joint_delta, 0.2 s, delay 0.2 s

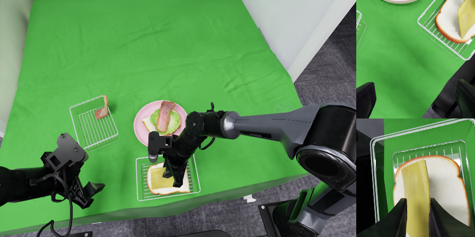R joints 45 106 -56 44 41 -69, 180 11 80, -21 47 -86, 95 -10 -28, 20. L joints -10 55 -33 -22 55 48, 178 200 177, 27 -36 -89, -78 -63 1, 79. Camera 11 1 692, 49 -8 -87, -17 -99 0

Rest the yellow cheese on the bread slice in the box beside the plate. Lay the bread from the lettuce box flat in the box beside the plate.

R458557461503507448502 L500500500500500500501
